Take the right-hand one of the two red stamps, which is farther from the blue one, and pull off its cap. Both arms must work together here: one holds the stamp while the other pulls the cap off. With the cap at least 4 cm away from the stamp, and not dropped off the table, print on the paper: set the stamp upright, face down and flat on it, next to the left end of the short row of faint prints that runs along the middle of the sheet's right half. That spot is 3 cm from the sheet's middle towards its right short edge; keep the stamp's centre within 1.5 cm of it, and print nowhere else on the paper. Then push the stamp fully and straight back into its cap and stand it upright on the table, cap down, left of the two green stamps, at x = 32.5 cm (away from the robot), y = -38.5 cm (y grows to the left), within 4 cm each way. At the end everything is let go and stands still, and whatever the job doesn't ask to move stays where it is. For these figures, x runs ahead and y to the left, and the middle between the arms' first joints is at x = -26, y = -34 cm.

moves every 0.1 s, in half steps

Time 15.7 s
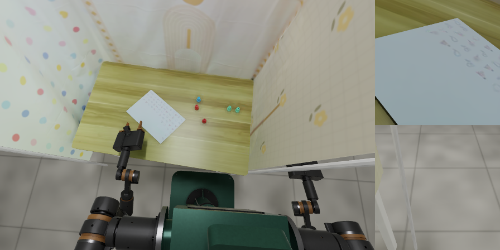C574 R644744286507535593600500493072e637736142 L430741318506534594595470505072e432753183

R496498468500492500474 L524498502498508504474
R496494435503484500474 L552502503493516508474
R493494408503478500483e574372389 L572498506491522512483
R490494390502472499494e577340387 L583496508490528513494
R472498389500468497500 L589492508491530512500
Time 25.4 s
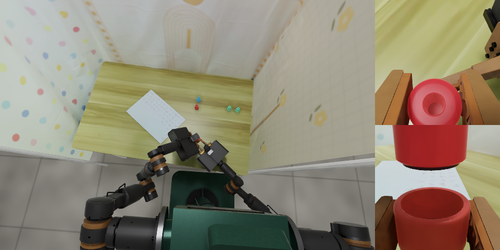C574 R513739295429501571571500571023e614752186 L515729295563570534548499412016e447748245

L447496542
L428504561500490500490
L417512570500484500490
L414524572500478500490
L411532574501472502490
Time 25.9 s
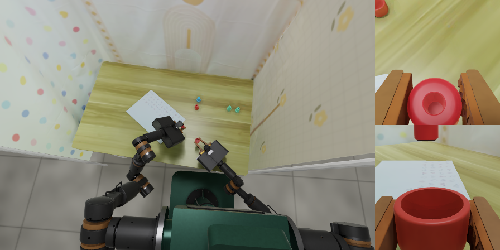C574 R513739295429501571571500571023e614752186 L494732313558570543560500420016e436748246

L411534572498472501490
L410534570498472501490
L408534571500472500490
L411536572500472500490
L416540565500474500490
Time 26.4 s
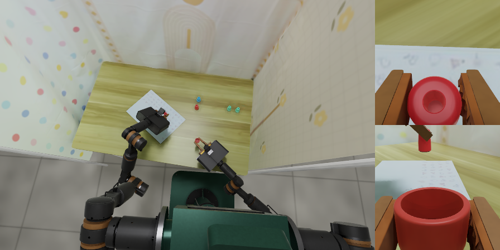C574 R513739295429501571571500571023e614752186 L470741333545570556579500438017e426749242

L424544559500478500490
L447550540498488501490
L471552522
L486530508
L496508501
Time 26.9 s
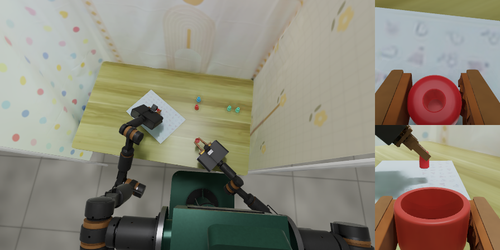C574 R513739295429501571571500571023e614752186 L460752341540570559583500445017e422750238

L500500500
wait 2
L498504481
L498508461
L500510460
L499510466
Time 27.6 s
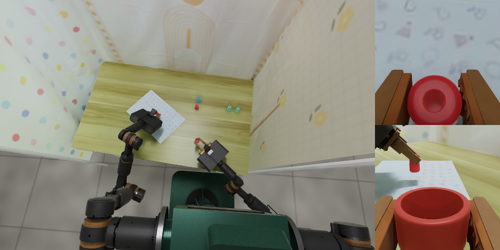C574 R513739295429501571571500571023e614752186 L460753334539570559583500445017e422752233

L498512481
L501514494
L502516499
L500520500
L499518498
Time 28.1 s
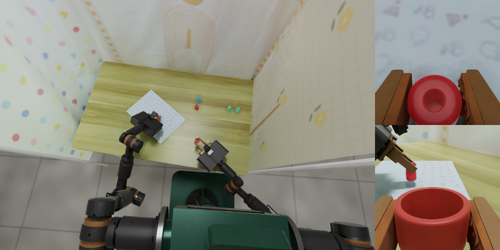C574 R513739295429501571571500571023e614752186 L460757333540570559583500444017e422753229

L498516497
L499514498
L500512497
L499506498
hold
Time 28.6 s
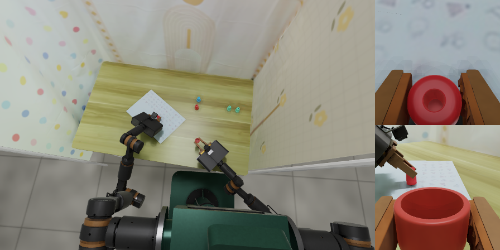C574 R513739295429501571571500571023e614752186 L460759333540569560583500444017e422753227

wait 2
L501488502
L505476506
L508452504
L506432498
L531428482500508503490
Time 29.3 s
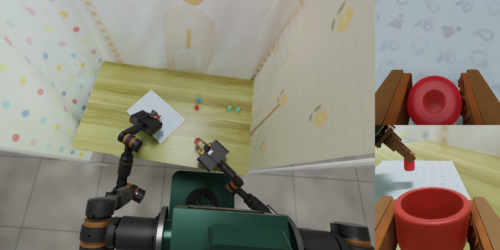C574 R513739295429501571571500571023e614752186 L461749331539572558583500444017e423752234

L559430466496514505490
L578442454495520506490
L588456447495522506490
L592460443495522506490
L592460443493524508490
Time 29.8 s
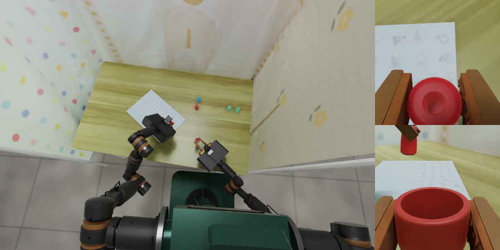C574 R513739295429501571571500571023e614752186 L483737317544578544570501429017e434747248

L592460443493524508490
L592460443495522506490
L591462442495522506490
L591462442493522508490
L582472449495520506490
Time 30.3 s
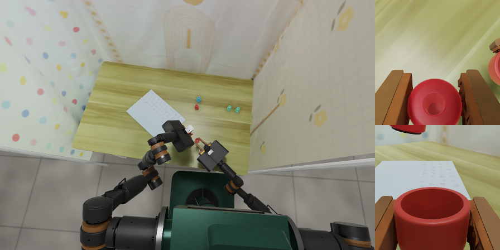C574 R513739295429501571571500571023e614752186 L507727300546584529554500416016e452739258

L574482455496518505490
L546510471497510502490
L520532487
L505526494
L500508497
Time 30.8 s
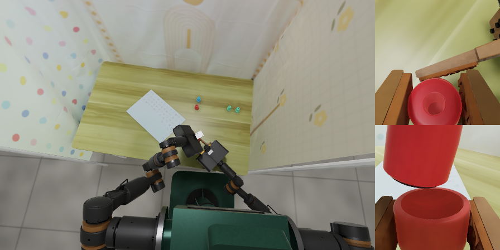C574 R513739295429501571571500571023e614752186 L516730295546585525549499413016e457739256

hold
hold
L500506500
L503512500
L501512502
L500508503
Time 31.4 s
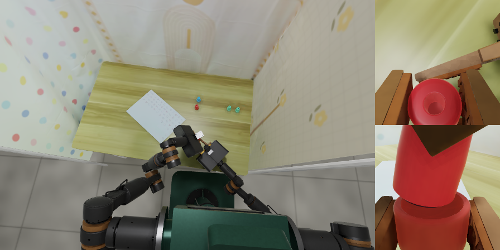C574 R513739295429501571571500571023e614752186 L516732295546585525548499412016e456740255

L503506500e514504485
L505506496e520504483
L506504498
L504502505
L502502503502500499490
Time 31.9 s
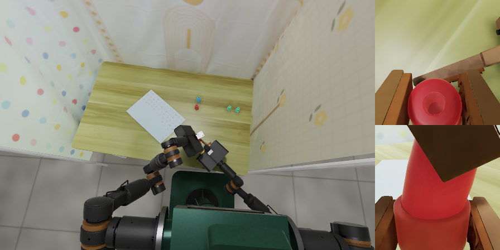C574 R513740296430501571571500570023e614752186 L517733295546585525549500413016e457741252

L503502500504500495490
L499502498508500487490e491522464
L496502498510500480490e482532449
L494506495512500476490
L490508493514500475490
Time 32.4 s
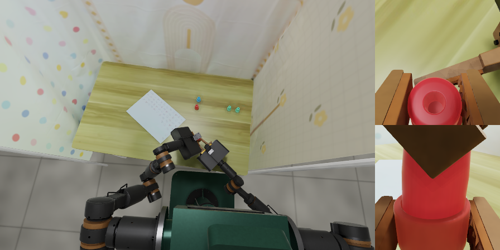C574 R514740296430501571571500570023e614752186 L517733295560573533548500412016e452748243

L491512494508500487490
L494516495e504510469
L499512498e515504476
L502510499
L500506500
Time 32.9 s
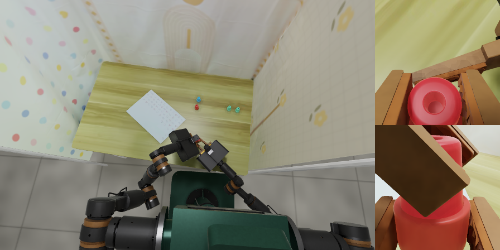C574 R513740296430501571571500570023e614752186 L516735295563570535548500412016e449751235

hold
hold
hold
R500500500500500500519
R500500500500500500519
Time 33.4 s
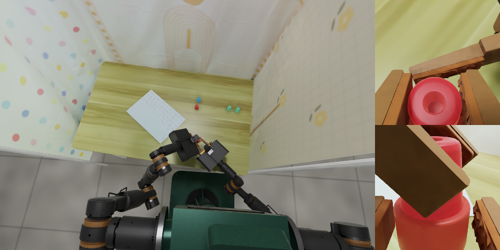C574 R513740296430501571571500570035e614752186 L516735295563570535548500412016e449751235

R500500500500500500512
hold
hold
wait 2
R522500479 L507478510
R543500458 L513458520500496500490
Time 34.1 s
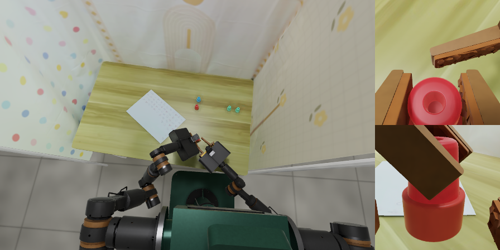C574 R517739293430500571571500570042e616752183 L516734296562571535549500413016e451750237

R545502454 L536478555500492500490
R542504459 L555508584500488500490
R522502479 L558518591500486500490e538478521
R504502495 L558518591500488500490
L558518591500488500490
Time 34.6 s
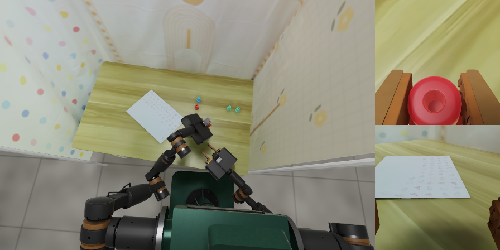C574 R523740286430501571571501570042e623751176 L531736318558570541558500419016e461743246

L560518593500486500490
L560518590500486500490
L559518588500488500490
L550532577500490500490
L544542565500492500490
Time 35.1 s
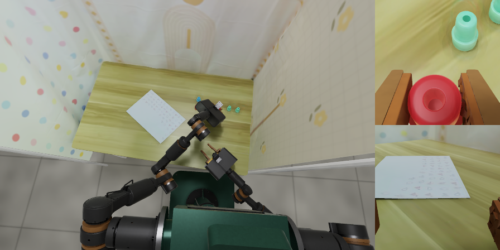C574 R523740286430501571571501570042e623751176 L547743342553570548567500426017e469735254

L529554546
L518562527
L509554516
L504540509
L502528503
